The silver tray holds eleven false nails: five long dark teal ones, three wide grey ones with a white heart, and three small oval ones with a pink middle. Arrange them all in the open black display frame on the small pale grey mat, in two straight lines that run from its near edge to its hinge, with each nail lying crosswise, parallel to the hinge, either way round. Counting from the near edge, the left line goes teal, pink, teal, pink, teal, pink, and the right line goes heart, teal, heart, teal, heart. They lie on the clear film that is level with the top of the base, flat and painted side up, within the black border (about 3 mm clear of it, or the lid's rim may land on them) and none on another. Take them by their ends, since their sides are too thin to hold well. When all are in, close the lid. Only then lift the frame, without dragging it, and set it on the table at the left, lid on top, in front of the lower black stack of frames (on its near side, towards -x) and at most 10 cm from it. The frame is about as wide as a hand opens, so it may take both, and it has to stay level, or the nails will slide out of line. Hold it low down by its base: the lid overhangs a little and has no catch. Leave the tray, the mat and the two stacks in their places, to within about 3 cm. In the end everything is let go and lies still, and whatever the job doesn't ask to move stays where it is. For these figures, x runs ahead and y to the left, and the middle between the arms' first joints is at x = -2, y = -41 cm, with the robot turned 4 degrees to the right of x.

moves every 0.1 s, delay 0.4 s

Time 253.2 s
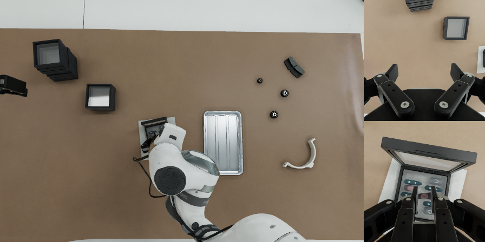C581 R482717276486590541594499535021e566599185 L395649293501600504600499499088e397586171

R494490508503507502490
R496490507502506501490
R497491506502506501490
R498492506502506501490
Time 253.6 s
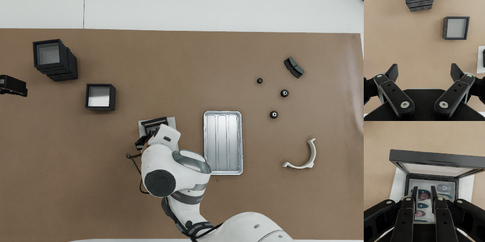C581 R478719277487589544596500529021e562602185 L395649293501600504600499499088e397586171

R499492505502505501490
R500491504501505501490
R501491503501504501490
R501491503501504501490
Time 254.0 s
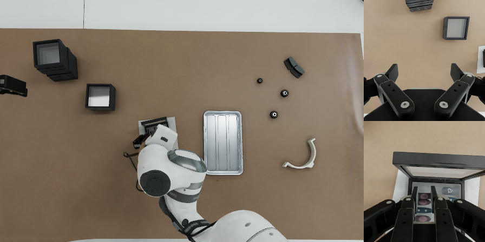C581 R477721278488588545597500526021e559604186 L395649293501600504600499499088e397586171

R502490503501504501490
R502490503501504501490
R502490503501504501490
R501491502501503501490
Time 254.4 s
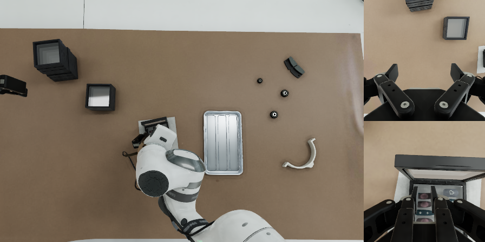C581 R476721279488588546597500526021e559604186 L395649293501600504600499499088e397586171

R501491501
R500492500
R501493499
R502495499
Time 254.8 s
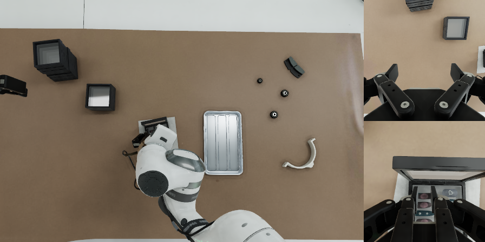C581 R476720279489588546597500523021e559604186 L395649293501600504600499499088e397586171

R503496498
R503496498
R503497497
R502498497
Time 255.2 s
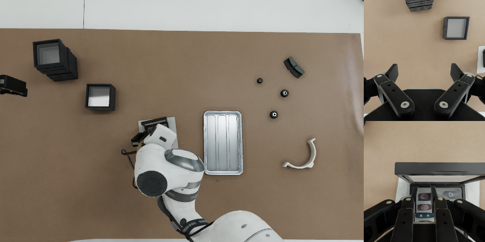C581 R476719280489588547598500522021e558604185 L395649293501600504600499499088e397586171

R502500497
R502501496
R502502496
R502501497
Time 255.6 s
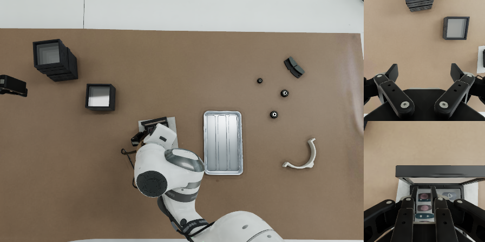C581 R476718280489587548598500522021e559604185 L395649293501600504600499499088e397586171

R501500498
hold
hold
hold
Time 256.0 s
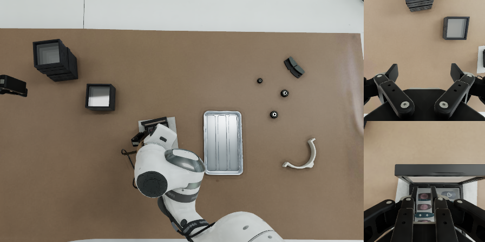C581 R476719279489588547598500522021e559603185 L395649293501600504600499499088e397586171

hold
hold
R499502502
R498503503
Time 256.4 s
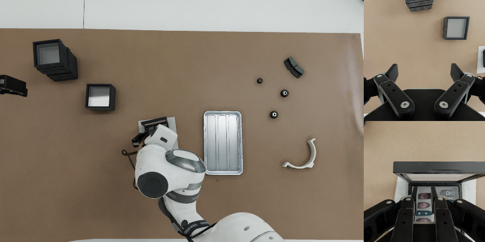C581 R477719279489588547598500522021e559603185 L395649293501600504600499499088e397586171

R498504505
R498505506
R498505506
R497505507
R498507507
R497508507
R497509507
R497510507
R497511507
R497511507
R497510507
R497509507
R497509507
R496507507
R496505507
R495502506
R496501505
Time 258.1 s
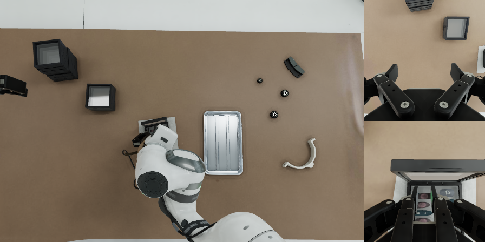C581 R477720279490588547598500522021e559604185 L395649293501600504600499499088e397586171

R497501503
R498501501
hold
R501502499
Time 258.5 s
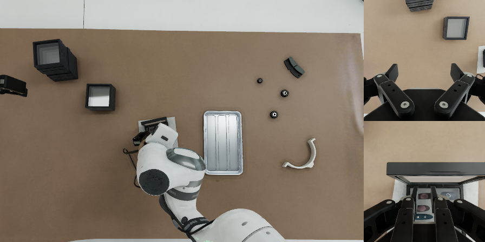C581 R477721281489588547598501522021e558605186 L395649293501600504600499499088e397586171

R501501499
R501501499
R501501499
R501501499
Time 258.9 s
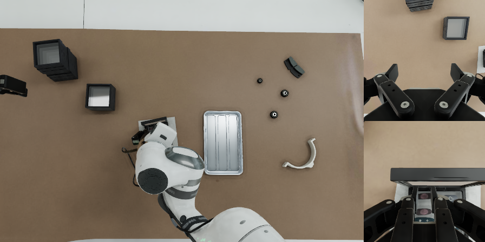C581 R476721281489587547597501522021e558605186 L395649293501600504600499499088e397586171

R501501499
R501501499
R501501499
R501501498499500499514
R501501498499500499507
R501501498499500500507
R501499499
R500497498
R500495499
R501492498
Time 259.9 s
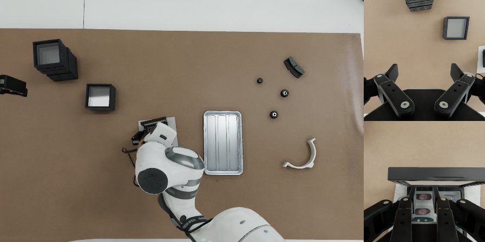C581 R476721281489587547597500523028e558605186 L395649293501600504600499499088e397586171

R501489498
R501485497
R501481496
R502476493 L501500500500501500460
R503472490 L502501500500501500460
R504469487 L505502499500503500460
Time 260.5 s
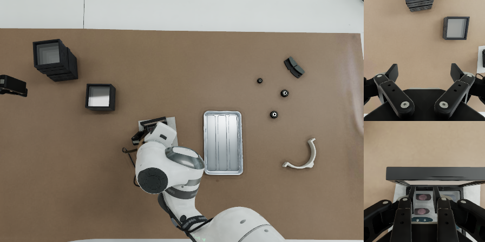C581 R476721281489588547597500523028e558605186 L395649293501600504600499499088e397586171

R506468484 L508504499500505500476
R508470482 L513507498500508500493
R510473481 L516509497500509500500
R510479482 L520512496500511501500
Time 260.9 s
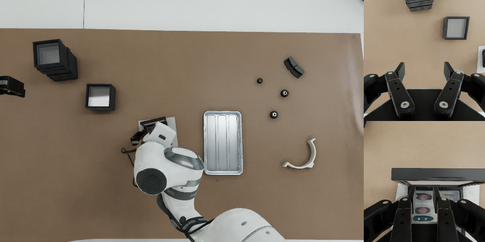C581 R475718281489587547597500523028e559604186 L395649293501600504600499499052e397586171

R510482484497501500500 L523514496501513501500
R509485485496501499500 L527517495501516501500
R509485486494500499500 L529520493501518501500
R509483487492500499500 L531522491501519501500
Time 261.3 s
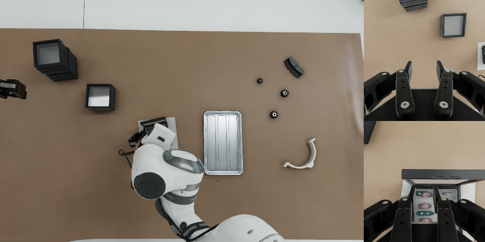C581 R475713279489587547597500523028e561602184 L399651293501600502600499491045e398586171

R510482488491499499500 L532524489502519501500
R512480490489499499506 L533525488502520502500
R513480491488499499506 L533525487502520502500
R516481492487500500506 L533526487502520502500
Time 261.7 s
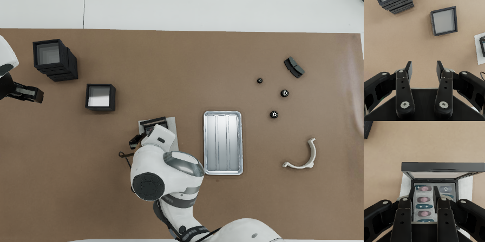C581 R476713276491590543597499523028e562600184 L408657292502600502597499475045e399586170

R518482492486500501500 L532526488502520502500
R520484492486500503500 L531527488502521502500
R522486493486500504500 L531528488502521502500
R524487494487500505500 L532528489502521502500
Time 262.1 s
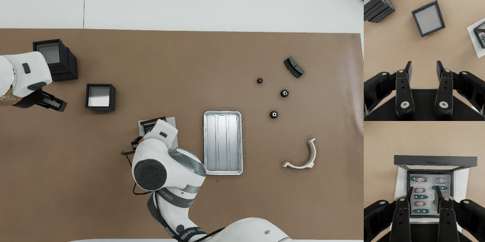C581 R480712274492595531597500524034e565599185 L420665289502600502590499457045e400586170

R525488494488501506500 L532528490502520503500
R525489495489501507500 L532529492502520503500
R526491494489501509500 L533529494502521503500
R526492494489501510500 L533530497501521502500
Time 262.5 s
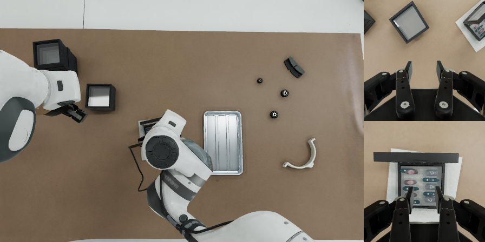C581 R486712274490598517597506524034e569599187 L431673286502600502579499439045e402586169

R528493493490501511500 L534531499501521502500
R527494494491501513500 L534531500501521502500
R526494494492500514500 L535531501501521502500
R524494495493500515500 L534529502501520502500
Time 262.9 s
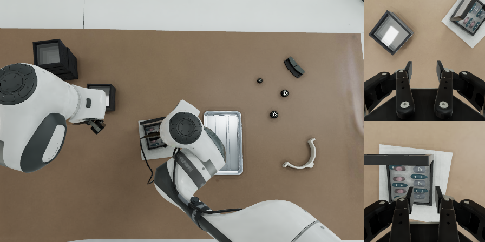C581 R492712275482598504596517522034e573598190 L441680282501600502565501424045e404586170

R522494495494500515500 L532526503501519502500
R516493494496500511500 L522519504501514501500
R512493494496500511500 L519515505502513501500
R508493495496500511500 L517512507502512501500
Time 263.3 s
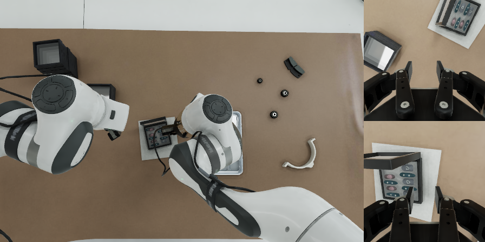C581 R499714277468595495592533520034e578598193 L452689281500600502549501413045e406587174

R506494495497500511500 L516510507502510501500
R506496497497500510500 L516509507501509501500
R504498498498500509500 L515508507501509501500
R502498498498500509500 L514508508501508501500
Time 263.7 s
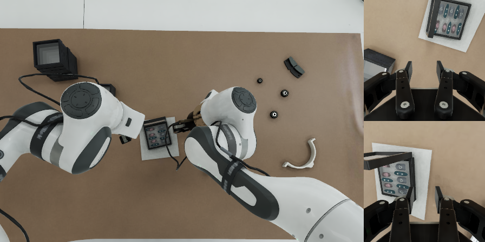C581 R502714278456589490587545519034e583598195 L458694280500600502537502407045e408589177

R501498498498500507500 L511507509501507500500
R500498498498500507500 L511507509501506500500
R500497499499500507500 L511506509501506500500
R499496499499500507500 L511506508501506501500
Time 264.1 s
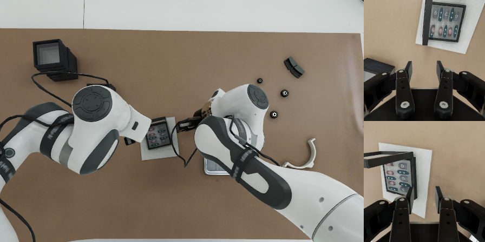C581 R504714278448585488583553518034e585599196 L462696280499600502530502405045e408589178

R499496499499500506500 L510505508501505501500
R499496499499500505500 L509505508501504500500
R499495499499500504500 L507504508501503500500
R498495499 L505503508
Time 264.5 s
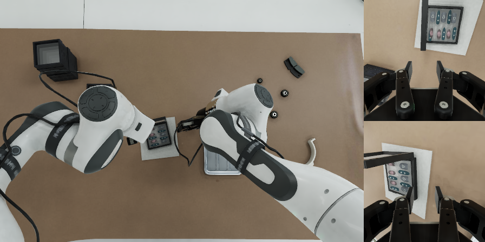C581 R504715279443581487579558518034e587599198 L464697280500600502525502403045e409590179

R498495499 L504503508
R498494499 L504503508
R499495500 L504503508
R500496500 L504503506
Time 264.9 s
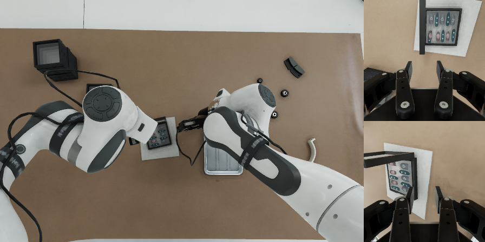C581 R504715279441579486577561518034e587600198 L465697280500600502524502403045e409590180

R501497500 L503502504
R501498500 L502501502
R500498499
R500498499
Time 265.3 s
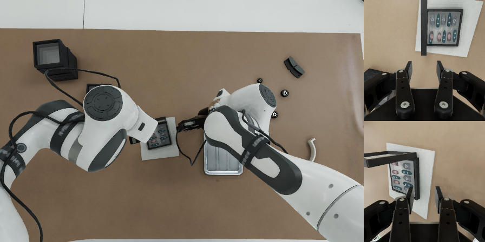C581 R504714279439578485576562517034e588600198 L466698281499600503523503403045e410591181

hold
hold
hold
hold
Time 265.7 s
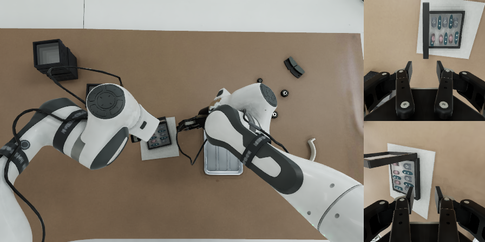C581 R504714279439578485576563517034e588600198 L466698282500600503522503402045e410591182

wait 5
R501501499
R501501499
R502501498500501498500 L496499499
R502501498 L493498499
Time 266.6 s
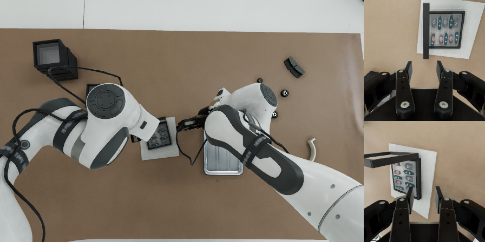C581 R503713279439578486576563518034e588599198 L466698282500600503522503402045e410591182

R502500496501501495500 L483496498
R502499495501502492500 L474494497
R502498493502502488500 L461493496
R502498493503502485500 L454491494
R500498493505502482500 L451490492
R499498493507502480500 L452490489
R495498494509502480500 L453490488
R492497495510502480500 L454491488
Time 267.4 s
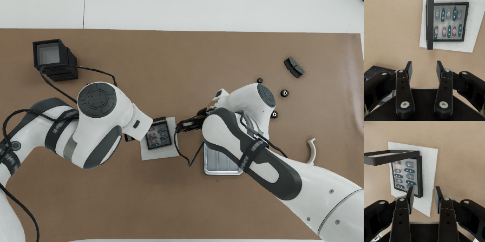C581 R503712277444582486580558516034e586598196 L458697283498600504521504402045e408590180

R488497496511502481500 L455491488
R486498498511501482500 L456491488
R483499501513501485500 L461492489
R480499504513500486500 L465493489
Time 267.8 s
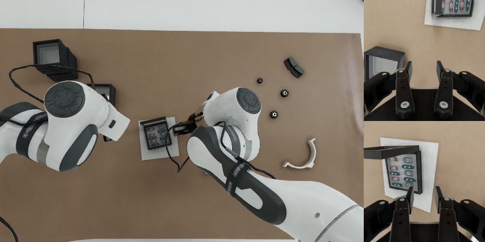C581 R501711274460591491589541518034e582596191 L444694283497600504521505402045e405588174

R478500507515500488500 L475494490
R475500509515500489500 L483496490499499497500
R473501511516500492500 L492498491499499497500
R471502513517500493500 L497499492499499497500
